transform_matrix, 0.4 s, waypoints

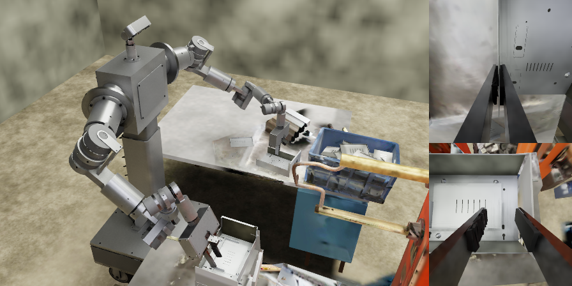R 552 -605 288, 46 -3 -88, -7 -100 0, 38. L 563 410 59, 0 0 -100, -23 -97 0, 2. Camera 864 -1474 1404, -28 78 -56, 94 34 0
right matrix: 0.883 -0.068 0.465 0.552 -0.060 -0.998 -0.032 -0.605 0.466 0.000 -0.885 0.288; gripper: 0.038
left matrix: 0.973 -0.230 0.002 0.563 -0.230 -0.973 0.003 0.410 0.001 -0.004 -1.000 0.059; gripper: 0.002

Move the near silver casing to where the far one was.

right matrix: 0.883 -0.068 0.464 0.553 -0.060 -0.998 -0.031 -0.605 0.465 0.000 -0.885 0.359
left matrix: 0.979 -0.206 -0.001 0.564 -0.206 -0.979 0.008 0.413 -0.002 -0.008 -1.000 0.059; gripper: 0.000
